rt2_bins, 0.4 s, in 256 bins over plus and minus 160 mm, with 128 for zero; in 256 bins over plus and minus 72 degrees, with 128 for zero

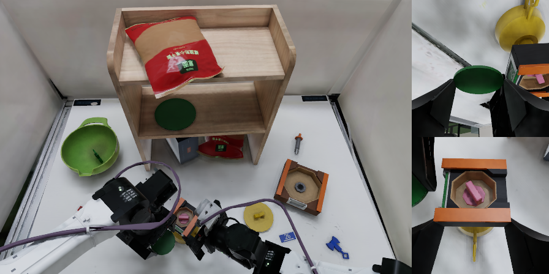R 199 30 103, 54 78 -33, 82 -57 -1, 78. L 156 114 132, 4 -2 -100, 81 -58 4, 64. Camera 0 11 831, 56 -2 -83, -1 -100 2

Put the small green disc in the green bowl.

0 128 128 128 128 128 128 148 122 132 146 132 133 128 76
